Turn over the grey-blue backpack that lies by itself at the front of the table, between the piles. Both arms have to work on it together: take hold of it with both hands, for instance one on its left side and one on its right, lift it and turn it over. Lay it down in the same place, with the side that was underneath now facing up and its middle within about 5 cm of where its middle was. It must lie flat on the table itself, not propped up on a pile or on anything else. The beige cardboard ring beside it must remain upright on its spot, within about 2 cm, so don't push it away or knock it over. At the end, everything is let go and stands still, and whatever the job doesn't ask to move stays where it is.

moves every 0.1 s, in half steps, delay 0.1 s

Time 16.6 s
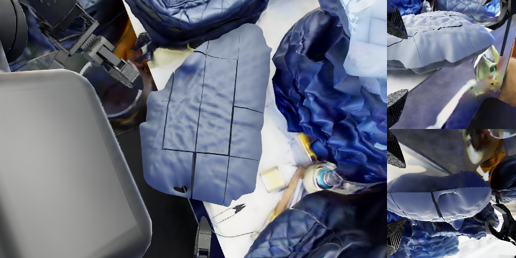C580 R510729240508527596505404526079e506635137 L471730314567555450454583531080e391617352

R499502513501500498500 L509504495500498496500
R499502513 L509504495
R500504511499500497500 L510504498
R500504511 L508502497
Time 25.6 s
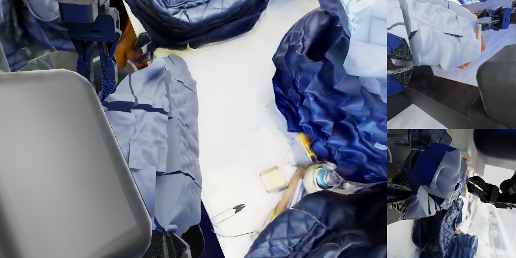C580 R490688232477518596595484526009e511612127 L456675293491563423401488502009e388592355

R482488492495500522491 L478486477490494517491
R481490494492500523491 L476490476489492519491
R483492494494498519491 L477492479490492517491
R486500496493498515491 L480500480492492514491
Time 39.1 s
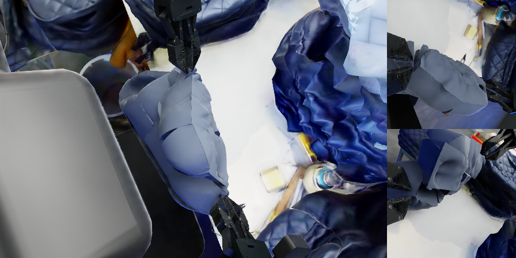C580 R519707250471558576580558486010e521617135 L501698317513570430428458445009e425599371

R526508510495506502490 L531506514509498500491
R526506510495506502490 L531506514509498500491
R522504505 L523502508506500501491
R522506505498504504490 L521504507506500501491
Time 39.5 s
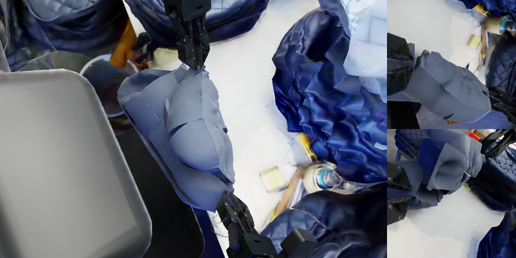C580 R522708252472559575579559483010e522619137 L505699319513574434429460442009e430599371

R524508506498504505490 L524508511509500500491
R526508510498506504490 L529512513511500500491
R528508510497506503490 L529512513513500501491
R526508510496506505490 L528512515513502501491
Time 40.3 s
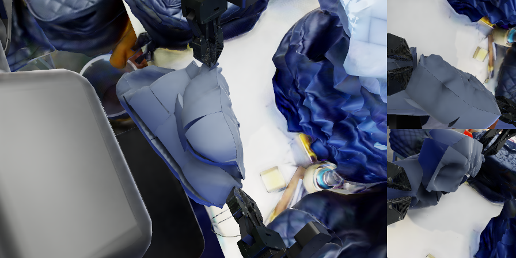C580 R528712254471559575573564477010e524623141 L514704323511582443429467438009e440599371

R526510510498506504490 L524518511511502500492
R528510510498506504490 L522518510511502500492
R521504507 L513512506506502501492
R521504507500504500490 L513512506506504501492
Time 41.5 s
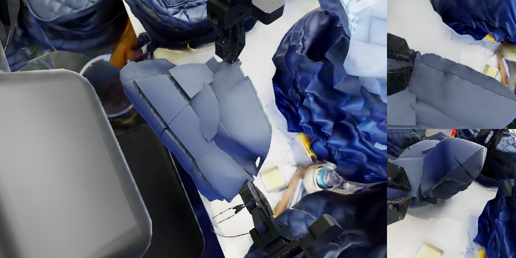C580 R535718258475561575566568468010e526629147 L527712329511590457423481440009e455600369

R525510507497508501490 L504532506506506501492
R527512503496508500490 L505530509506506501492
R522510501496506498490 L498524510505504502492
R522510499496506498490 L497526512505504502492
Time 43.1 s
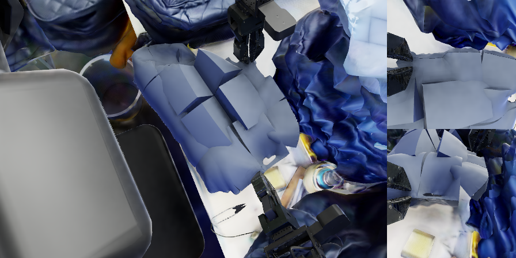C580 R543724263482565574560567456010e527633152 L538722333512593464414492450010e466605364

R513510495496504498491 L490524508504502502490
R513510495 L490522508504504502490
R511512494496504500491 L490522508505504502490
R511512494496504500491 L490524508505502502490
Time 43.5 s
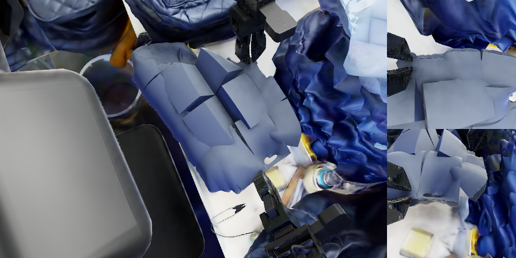C580 R544725264484565574560566455009e527634153 L539724333513593465413494452010e467606363

R511510494 L490524508
R511512494 L490522508503504503490
R511512494496504500491 L490522508504504502490
R511512494494504499491 L490522508
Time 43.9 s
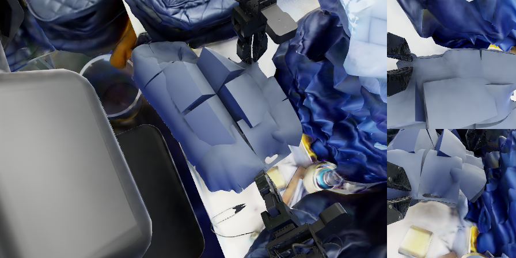C580 R545726264485566574559566453009e527635154 L540725334513593466412495453011e468607363

R510510493 L489520506
R506508492 L487516505
R506508492 L485514504
R506508492 L485514504
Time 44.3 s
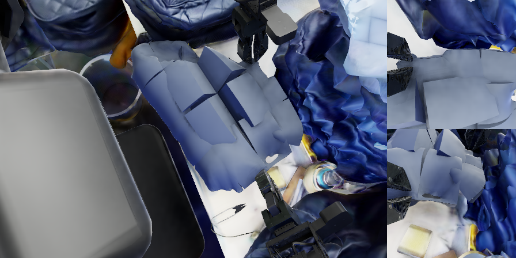C580 R546726264485566573559566453009e527635154 L541726334513593467412495453011e468607362

R506508492 L485514504
R503506493 L485514504
R503504493 L485514504
R502502495 L485514504
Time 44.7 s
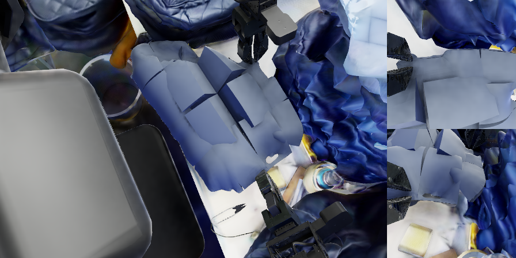C580 R546727264485567573559565452009e527635154 L541726334513593466412496453011e468607362

R502502495 L485514504
R504504495500500500534 L484514506
R505504494500500500534 L484512506
R505502494502500501527 L484512506
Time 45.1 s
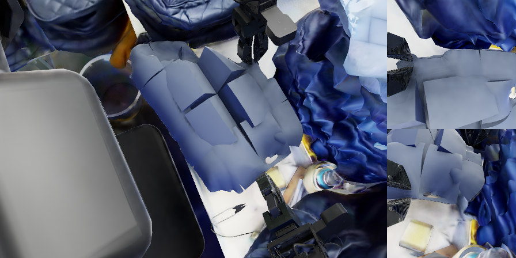C580 R547728262486568572559564451035e527634154 L540726334513593467412495453011e468607362

R506500492502498501511 L487512505
R515492476 L487510505
R522480466 L487510505
R518452471 L489510506
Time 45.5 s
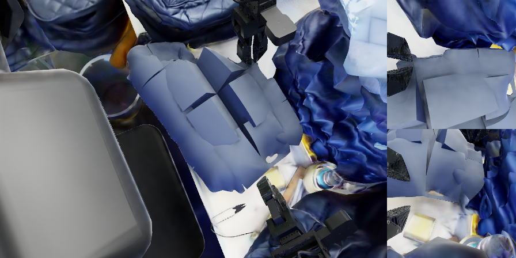C580 R550728257485568572559564451041e527632152 L540726334513593467412495453011e468608362

R506428483 L489510506
R495406498 L489510506
R487398501 L489510506
R479396504 L489510506
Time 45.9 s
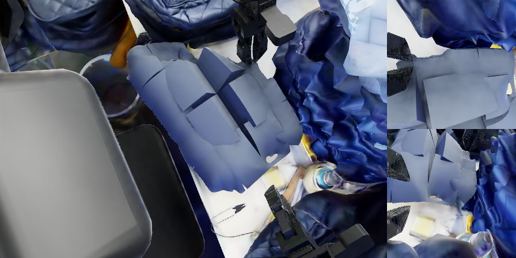C580 R550712253486568572558564450041e527624145 L540726334513593467412495453011e468608362

R474400499 L489510506
R477420498 L489510506
R481438498 L489510506
R487464501 L489510506
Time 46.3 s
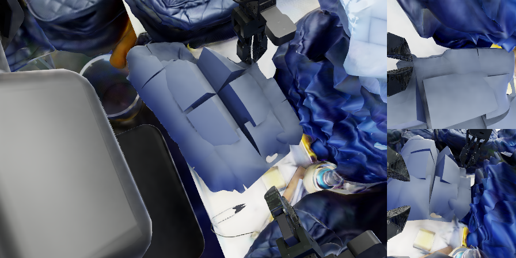C580 R546697252486568572559564451041e526617139 L540726334513593467412495453011e468608362

R494484504 L489510504
R493492506 L489510504
R492492507 L489510504
R492492507 L489510504
R494492508 L489508504
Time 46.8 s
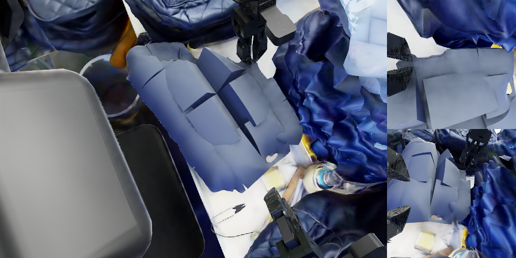C580 R546695252486568572559564451041e525615138 L540727334513593467412495453011e468608362

R495494506 L489508504
R496496505 L489508504
R498498504 L489508504
L489508504
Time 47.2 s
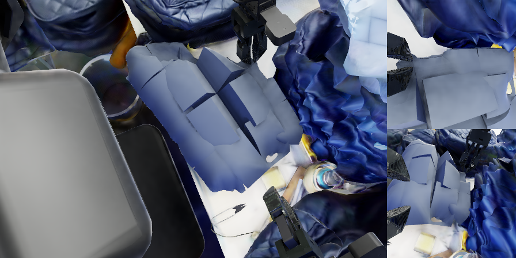C580 R545695252485567572559565452041e525615138 L540727334513593467412495453011e468608362

L489508504
L489508504
L489508504
L489508504
L491502505
L491496505
L493484506
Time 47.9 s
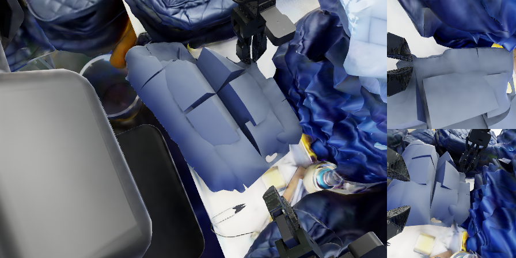C580 R545695253485567572559565452041e525615138 L539726334512594467412495453011e468607363

L498476505
L502472505
L507470503
L508474501
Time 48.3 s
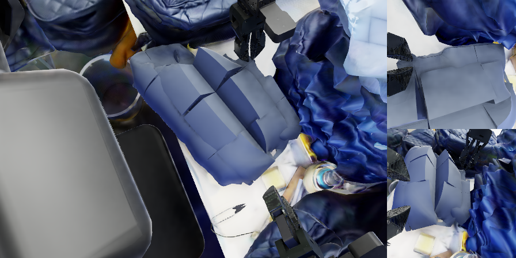C580 R545695253485567572559565452041e525615138 L538722335511594467412494453011e467605364

L508480501
L507486503
L507490503
L507494503
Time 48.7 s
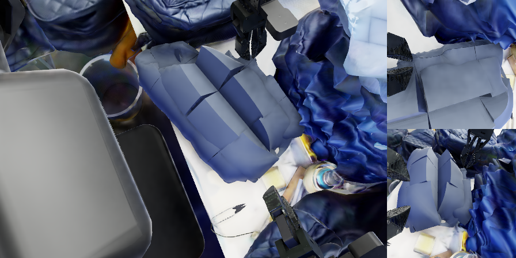C580 R545695253485567572559565452041e525615138 L538721335511594467412494454011e466604364

L507494503
L507494503
L505494502
L505496502
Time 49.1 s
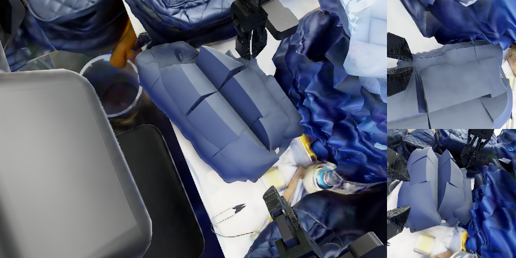C580 R545695253485567572559565452041e525615138 L539720335511594467412494453011e466604364

hold
hold
hold
hold
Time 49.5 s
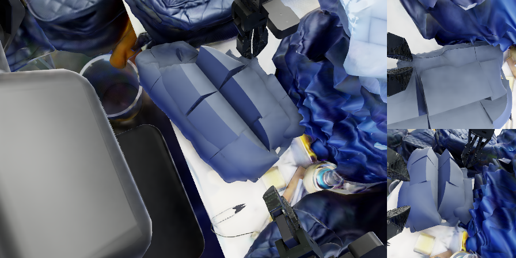C580 R545695253485567572559565452041e525615138 L539720335511594467412494453011e466603364

hold
L497504497502502501490
L495508496
L492512494500504500490
L488516492
L486518492
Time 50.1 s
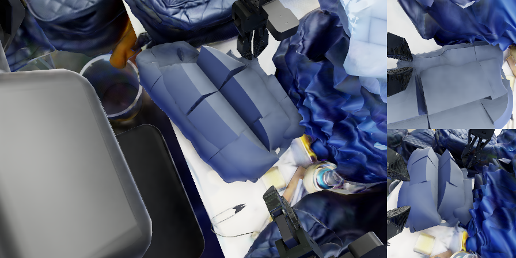C580 R545695253485567572559565452041e525615138 L539721334512594468411495454011e467604364

L487514494501504503490
L487514494
L489514495
L487516494
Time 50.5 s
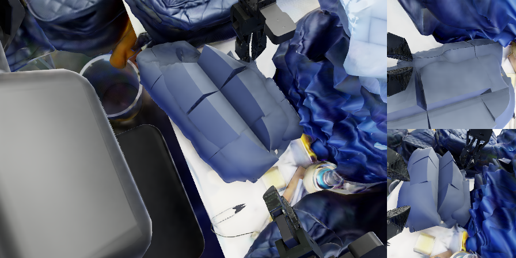C580 R545695253485567572559565452041e525615138 L538722334511594468411495455011e467605364

L485516493499504502490
L484516493
L484516493
L482516492
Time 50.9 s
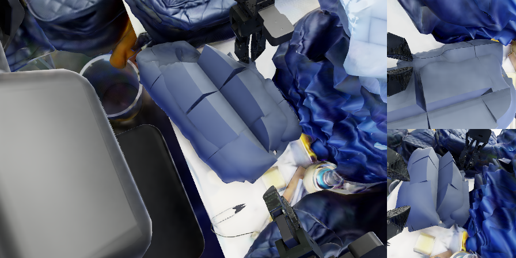C580 R545695253485567572559565452041e525615138 L538724333512594468410496456011e467605364

L482518492499504502490
L482516492
L480516491
L484516493
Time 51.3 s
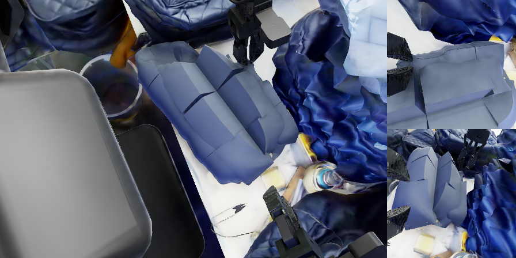C580 R545695253485567572559565452041e525615138 L538725333512594467410497457011e467606363

L484514493
L483512494
L483510494
L485510495
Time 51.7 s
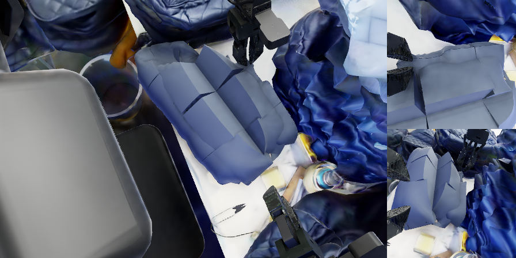C580 R545695253485567572559565452041e525615138 L537726333512594467410497457011e467606363

L485510495
L485510495
L485510495
L488508497
L490506498
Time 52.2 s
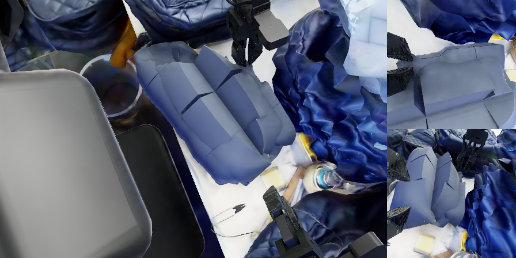C580 R545695253485567572559565452041e525615138 L537726332511594467410496457011e467606363

L490506498
L490506498
L492504499
L494504499
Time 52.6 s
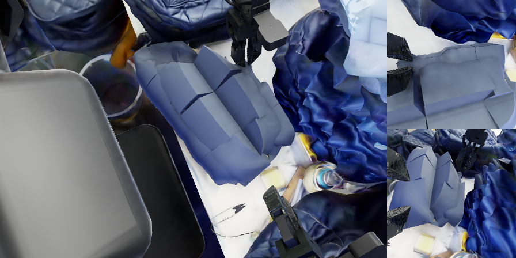C580 R545695253485567572559565452041e525615138 L536726332511594467409496458011e466606364

L494504499
L494504499
L496504500
L496504500
L496496498
L496488498
L495476498
L496464498
L498460495
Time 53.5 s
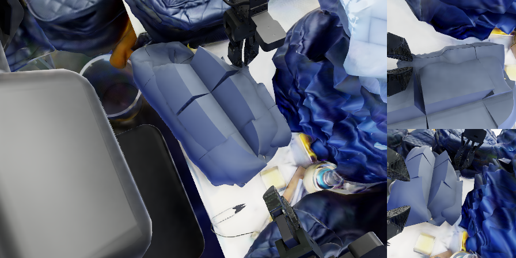C580 R545695253485567572559565452041e525615138 L533724331509594467409494458011e465605365

L498460490
L497468488
L497474488
L498482490
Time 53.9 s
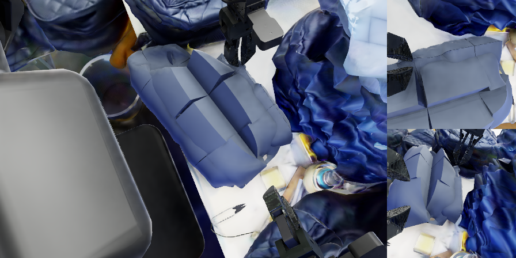C580 R545695253485567572559565452041e525615138 L531719329509594467409494458011e462602366

L501486494
L504488495
L507490499
L509492500
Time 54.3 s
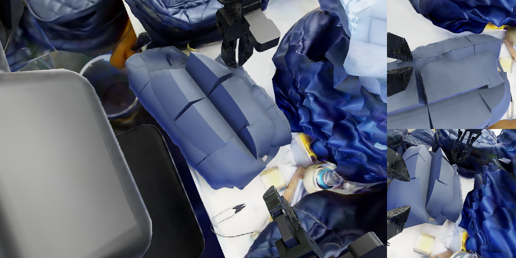C580 R545695253485567572559565452041e525615138 L529718328509594467409494458011e461601367

L509492500
L509492500
L509492500
L508494501
L508496501
L506496501
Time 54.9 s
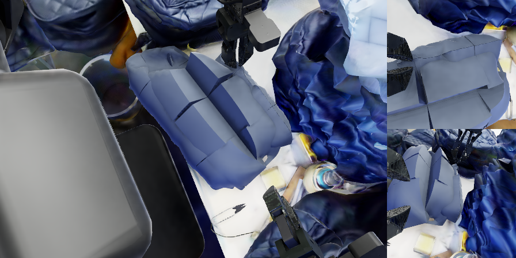C580 R545695253485567572559565452041e525615138 L530717328510594467409495458010e461601367

L505498502
hold
hold
hold
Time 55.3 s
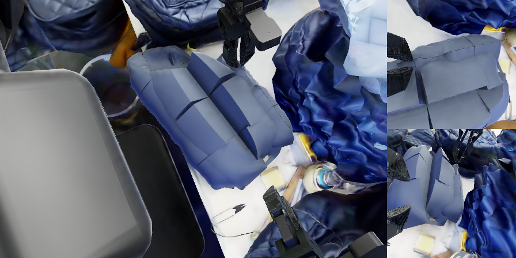C580 R545695253485567572559565452041e525615138 L530717328510594467409495458010e461600367

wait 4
L500494500
L500486500
L504474502
L507466503
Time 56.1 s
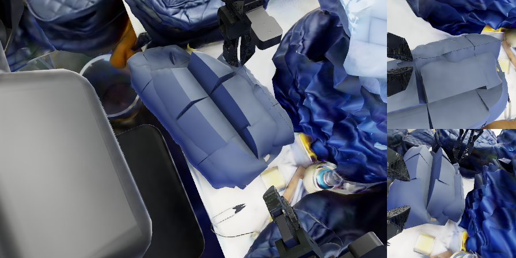C580 R545695253485567572559565452041e525615138 L531715328510594467409495458010e460599367

L509462504
L511462505
L509468504
L507472503
